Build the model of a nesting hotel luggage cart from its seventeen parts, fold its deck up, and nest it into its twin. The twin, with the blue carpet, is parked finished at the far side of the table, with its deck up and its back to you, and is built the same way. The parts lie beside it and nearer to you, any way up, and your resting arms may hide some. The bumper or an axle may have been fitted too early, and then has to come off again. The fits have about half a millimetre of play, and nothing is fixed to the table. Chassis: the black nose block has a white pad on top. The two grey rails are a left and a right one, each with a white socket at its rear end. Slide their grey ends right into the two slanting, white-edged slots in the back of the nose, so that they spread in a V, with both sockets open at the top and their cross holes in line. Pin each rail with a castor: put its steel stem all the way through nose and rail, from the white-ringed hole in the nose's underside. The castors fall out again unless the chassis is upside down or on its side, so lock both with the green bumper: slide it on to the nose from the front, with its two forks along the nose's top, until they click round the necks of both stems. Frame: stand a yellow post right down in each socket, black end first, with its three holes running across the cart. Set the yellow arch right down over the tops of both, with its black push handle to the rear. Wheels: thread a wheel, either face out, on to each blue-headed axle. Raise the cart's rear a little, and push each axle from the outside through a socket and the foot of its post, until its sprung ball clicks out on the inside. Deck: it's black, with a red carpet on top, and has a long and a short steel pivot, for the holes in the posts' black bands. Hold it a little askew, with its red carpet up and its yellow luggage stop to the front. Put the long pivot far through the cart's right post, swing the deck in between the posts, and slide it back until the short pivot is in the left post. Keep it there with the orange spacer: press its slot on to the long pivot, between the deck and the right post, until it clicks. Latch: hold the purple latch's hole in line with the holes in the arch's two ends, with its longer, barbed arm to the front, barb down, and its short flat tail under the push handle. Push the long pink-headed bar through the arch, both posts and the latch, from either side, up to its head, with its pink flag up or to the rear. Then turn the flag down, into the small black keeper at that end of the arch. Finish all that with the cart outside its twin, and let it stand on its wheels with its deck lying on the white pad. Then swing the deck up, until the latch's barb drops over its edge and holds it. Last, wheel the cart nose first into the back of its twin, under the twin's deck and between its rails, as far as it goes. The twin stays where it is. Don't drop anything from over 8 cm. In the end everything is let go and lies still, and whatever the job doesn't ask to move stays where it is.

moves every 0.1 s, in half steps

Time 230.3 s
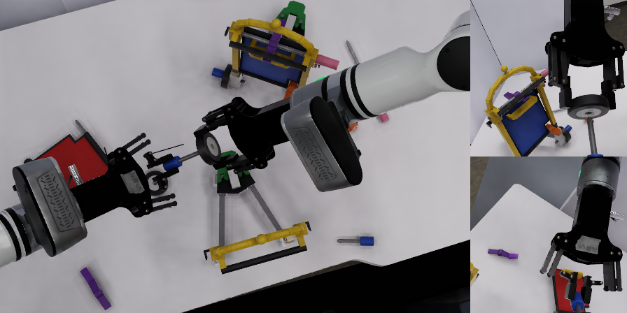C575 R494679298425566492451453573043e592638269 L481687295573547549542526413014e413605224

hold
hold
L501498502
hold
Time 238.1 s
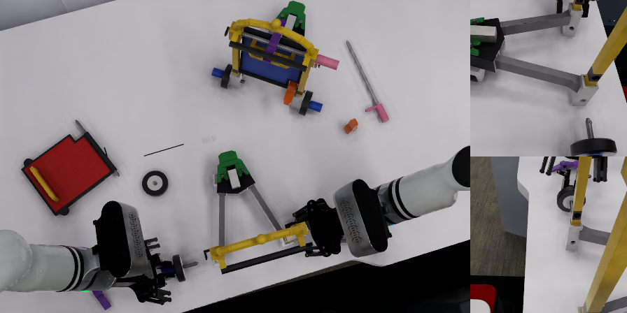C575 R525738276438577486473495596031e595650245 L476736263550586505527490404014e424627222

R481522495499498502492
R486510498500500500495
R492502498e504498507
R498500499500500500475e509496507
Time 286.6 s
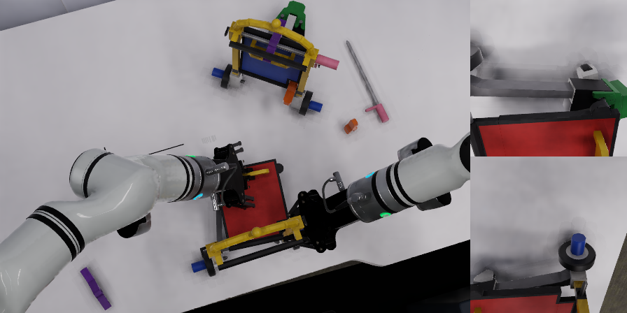C575 R520717275438576481530501405010e610640256 L507722298545586522478487597006e442626241

L493500496500492500494
L491500495500492500494
L491500495500492500494
L491500495502492501494
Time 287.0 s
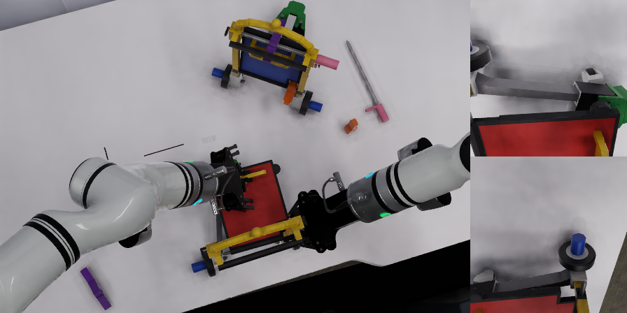C575 R520717275438576481530501405010e610640256 L506722298544586524472487595006e440626240

L493500496502492501494
L495500496
hold
hold
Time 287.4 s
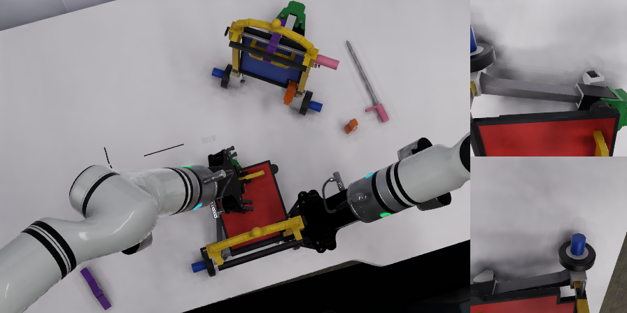C575 R520717275438576481530501405010e610640256 L506722297543586526470487594006e439625239

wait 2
L496500499
L494500498
L494500498501500498494
L494500498
L494500498
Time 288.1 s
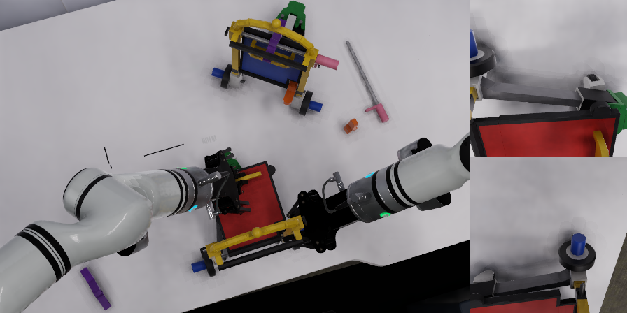C575 R520717275438576481530501405010e610640256 L504722297544586526469487594006e438626238

L496500499
L496500499
L496500499
L494500498
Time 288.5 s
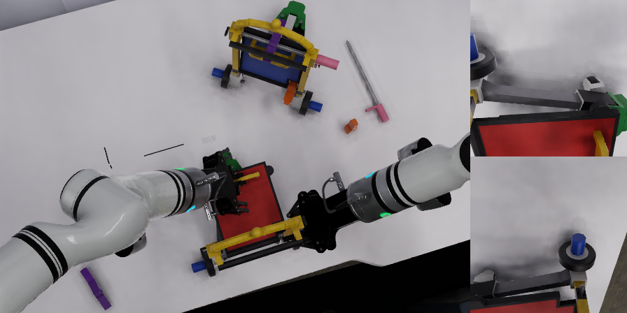C575 R520717275438576481530501405010e610640256 L504722296544586526469487594006e437626238

L494500498
L494500498
L496500499
hold
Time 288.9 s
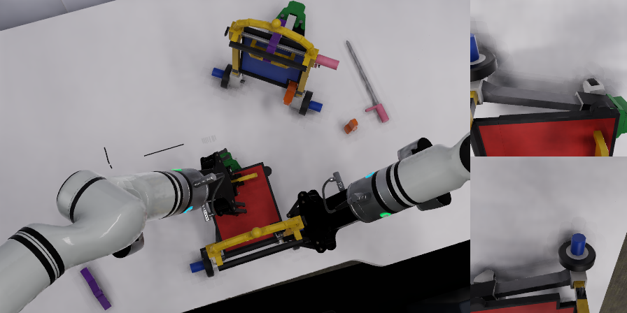C575 R520717275438576481530501405010e610640256 L503722296544586526469487594006e436626238

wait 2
L494500498499502502494
L491500495499504504494
L495500496
hold
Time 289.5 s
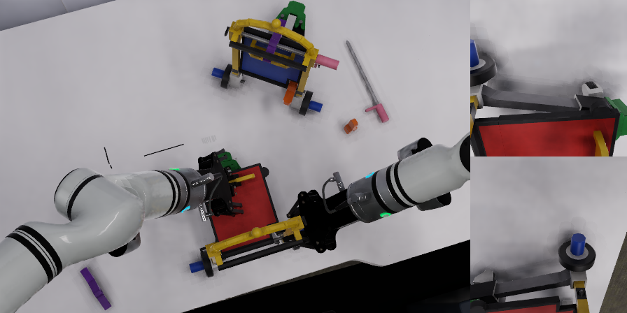C575 R520717275438576481530501405010e610640256 L502722296543586526471487595006e436625238

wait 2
L499502498
L499502498499502502494
L497502497
L493502496
L493502496
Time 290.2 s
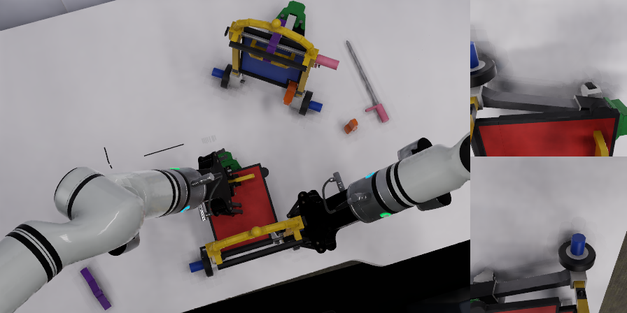C575 R520717275439576481531501405010e610640256 L502722296543587525472486595006e436625238

L495504496
L497504497
L497502497
L497502497
L499502498
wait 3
L498506499496500499494
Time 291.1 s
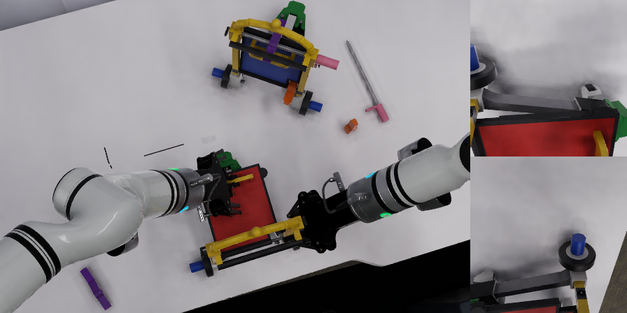C575 R520717275439576481531501405010e610640256 L501722296543587525472487595006e436625238

L500508500490500497494
L501510502488500497494
L503508503490500497494
L504506501490500497494
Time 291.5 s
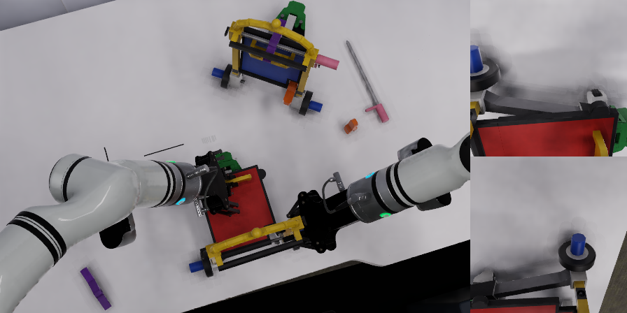C575 R520717275439576481531501405010e610640256 L501724296544588519472494596006e440626240

L503506503491500495494
L504502501
L506500502
L506498502
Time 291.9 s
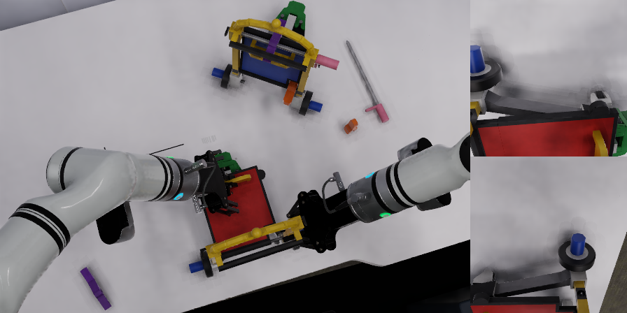C575 R520717275438576481531501405010e610640256 L501725296546588516472497596006e442627241

L506498502
L506498502
L506498502
L506498502
L504498501
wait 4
L502498501500500500514
L502498501500500500509
L499498502500500500507
L495500505
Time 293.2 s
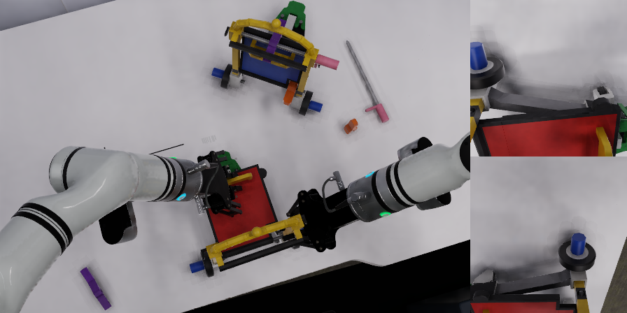C575 R520717276438576481530501405010e610640256 L502725296546587515472498596015e442627241

L495500505
L497500503
L497500503
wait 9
R500500500500500500514
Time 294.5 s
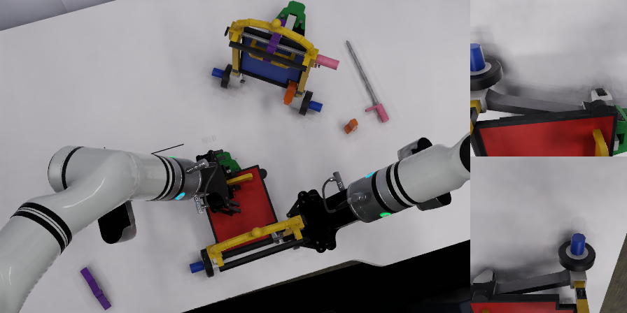C575 R520717275438576481530501405010e610640256 L501725296546587516472498596015e442627241

R500500500500500500513
R500500500500500500511
hold
hold
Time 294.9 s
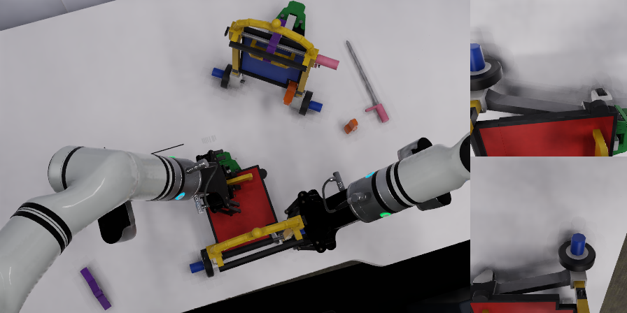C575 R520717275438576481530501405021e610640256 L501725296546587516472498596015e442626241

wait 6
R512486503 L490484497
R525470509 L483466495
R536458514 L472456488
R542454514 L467454485
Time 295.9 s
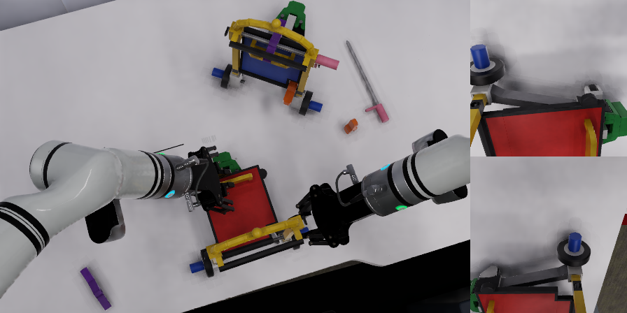C575 R525711277438576481531501405021e614637256 L498717295546587516472497596015e437623240

R543470526502514494500 L467468483489500503500
R543486539503528490500 L471482484480498505500
R543506555506544487500 L490490491487500503500
R543520568506560485500 L499496496
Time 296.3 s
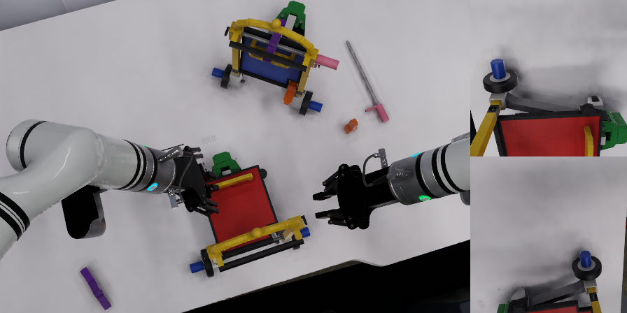C575 R533709286442581497505500400021e620635252 L493714293544589509471504596015e435619242

R544528572507566491500e503530428 L504500495
R542528574509568496500e486544415 L503500497
R540530571510572503500 L503500497
R536526572512570510500 L503500497
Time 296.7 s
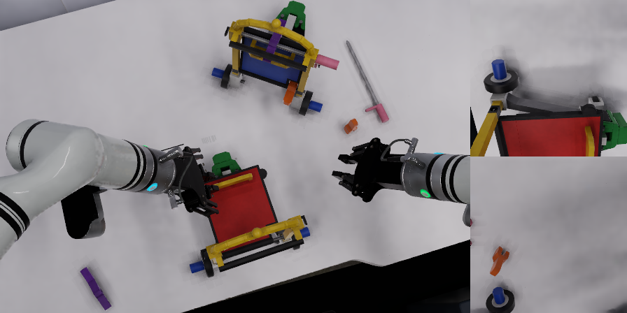C575 R542715303450581530456507410021e617642236 L493714293544589509471505596015e435619242

R540528571512570516500 L503500497
R540530571513570520500
R536528564512562524500
R530524556514552525500
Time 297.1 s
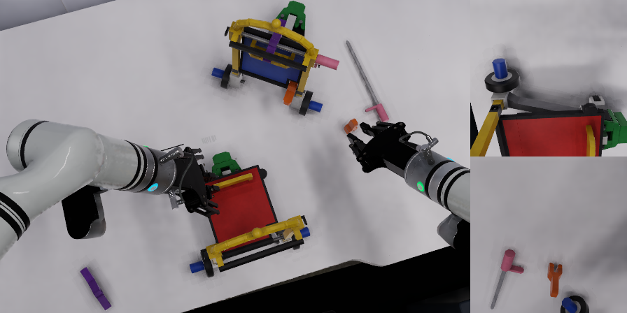C575 R551720317459570559421505439021e605649221 L493714293544589509472505596015e435619242

R524518540511538520500
R514512525506526514500
R506504514502512509500
R501502504e505498504
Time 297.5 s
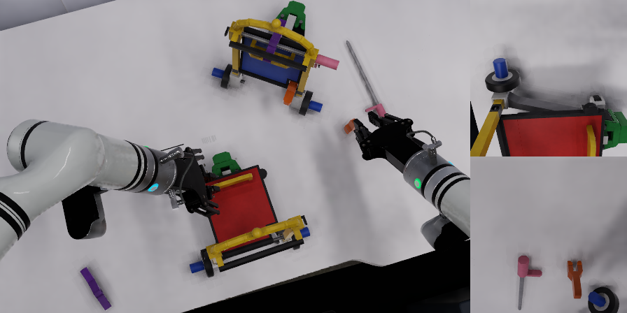C575 R553722322463564567412499452021e600651218 L494714293544589509472505596015e435619242

hold
hold
hold
hold
R502518499
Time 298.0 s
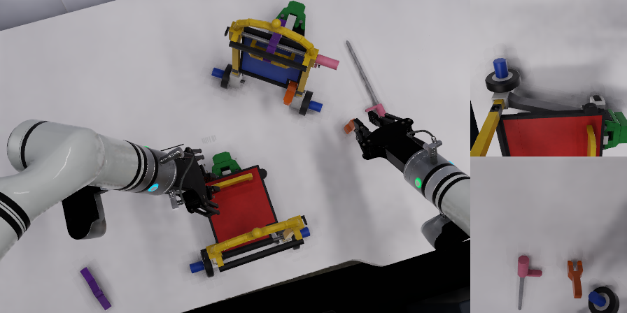C575 R553722322463564567412499452021e601651219 L494714293544589509472505596015e435619242

R504536495
R503546497
R499544502
R495534511
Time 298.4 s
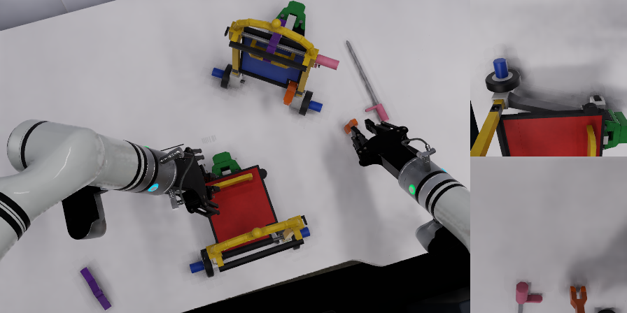C575 R554731322463564567412499453021e602651223 L494714293544589509472505596015e435619242

R491526516
R488518520502500501493
R488516520502500501493
R492508512500500500495
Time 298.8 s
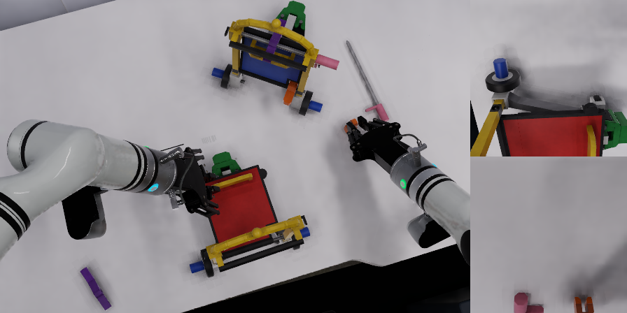C575 R552735325464564568412500453016e601651228 L494714293544589509472505596015e435619242

R495500505
R498500499500500500485
R498498499500500500485
R498500499500500500493
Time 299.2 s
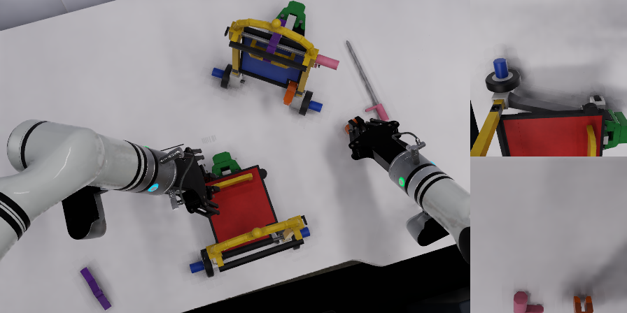C575 R552735325464564567412500453007e600651229 L494714293544589509472505596015e435619242

R498500499500500500494
R498500499500500500494
hold
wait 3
R500482500 L489492501504488499508
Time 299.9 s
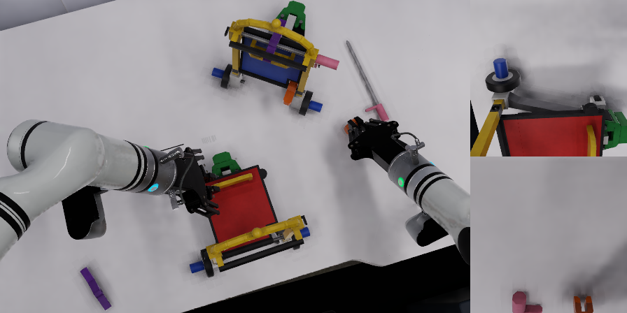C575 R552735325464564567412500453007e600651228 L494713293544589510470505595016e434618241

R500464500 L478486504508478500509
R505452489496494501494 L452474509514462502506
R513450475489488501494 L440462513519450499500
R531448455482474499494 L426454513525444492500
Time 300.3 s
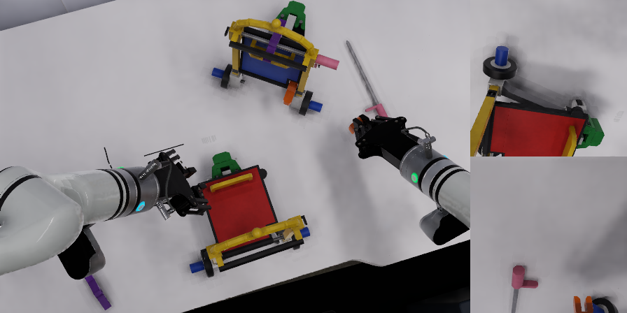C575 R552725322458567561416496447007e607648226 L486707294540586531441499581023e422614230

R540450438475464499494 L420448513530438490500
R543454429482452499494 L431462479527460478500
R531454426491444504494 L449470451528484468500e447480375
R513466429506446508494 L478506423514516471500e474388526
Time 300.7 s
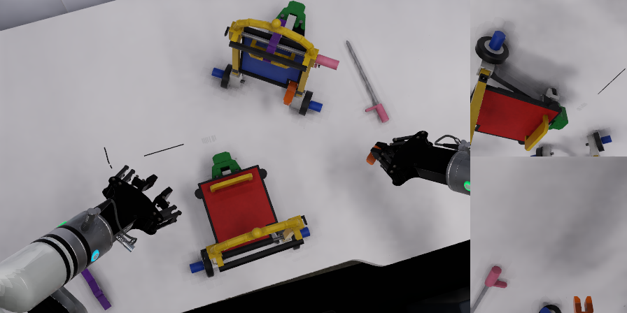C575 R556717307441571537439491421007e628634234 L476702286545573552425500566023e411612211

R505478454508466508494 L503508453508522486500
R486484440513464514494 L508504463511540489500e510454563
R468486429531452517494 L520518443515552483500
R458492420537452523494 L547538399518572480500
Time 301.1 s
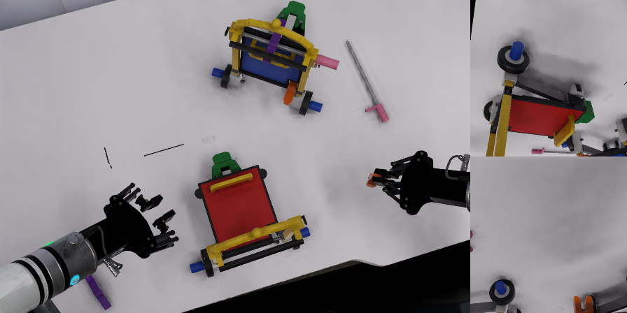C575 R553713295425560527470505405007e627636228 L478703280563563546440501580023e411606218

R452492420541456526494 L550548385514570479500e525584492
R451490422544458527494 L543544396511554482500
R445494420554464523494 L541526449508528486500
R438500418563468520494 L539520486505514491500
